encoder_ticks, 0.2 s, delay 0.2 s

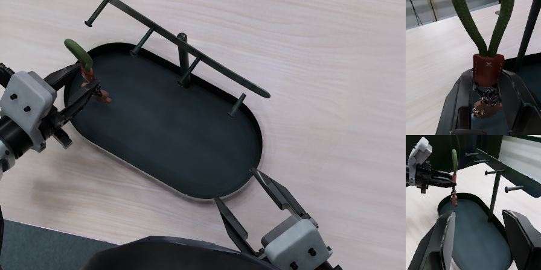R joints -2 -49 47 -35 19 -4 -4, 184 -8 206, 62 76 -18, 77 -63 0, 42. L joints -2 33 5 18 -22 -15 -39, 285 212 112, 84 -45 -29, -49 -87 -5, 23. Camera 114 16 807, 19 5 -98, 25 -97 0
2024,1488,2578,1648,2265,1998,1997,42,2022,2419,2110,2258,1801,1878,1609,23

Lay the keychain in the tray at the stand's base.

2024,1488,2578,1648,2265,1998,1997,42,1985,2510,2055,2272,1803,1948,1475,0
